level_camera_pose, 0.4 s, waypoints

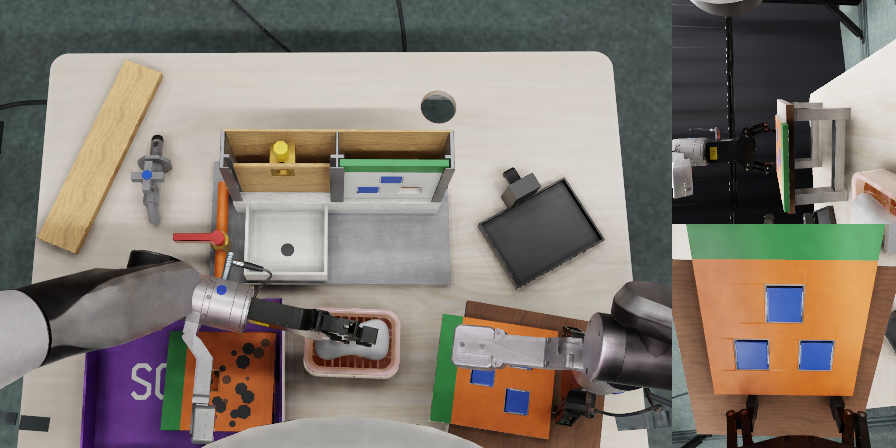R 262 973 68, 0 100 0, 15 0 99, 68. L 31 975 115, 97 10 -21, -9 100 2, 29. Camera 1092, 0 97 25, 100 0 0
R565743267500600500515500599068 L508744279597510479491600502029

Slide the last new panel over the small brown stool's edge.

R565743267500600500515500599069 L520745278597505478495600501030
